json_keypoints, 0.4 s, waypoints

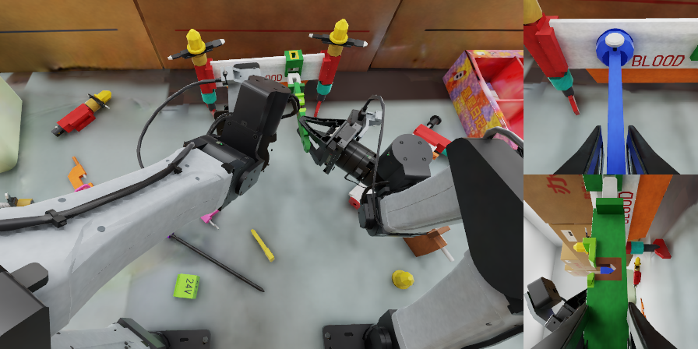R 378 -87 141, 66 75 2, 1 2 -100, 30. L 419 30 144, 86 6 -51, 8 -100 2, 21. Camera 80 6 553, 43 -1 -90, -3 -100 0
{"right": {"points": [298.4, -176.4, 138.9, 377.9, -87.1, 166.0, 378.3, -86.3, 116.3]}, "left": {"points": [316.0, 23.4, 205.0, 420.7, 9.7, 144.3, 417.5, 50.9, 143.6]}}

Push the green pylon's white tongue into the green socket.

{"right": {"points": [298.6, -176.5, 138.8, 378.0, -86.8, 151.2, 378.2, -86.5, 131.2]}, "left": {"points": [320.3, 25.0, 206.9, 425.3, 15.3, 147.9, 423.3, 43.9, 146.7]}}
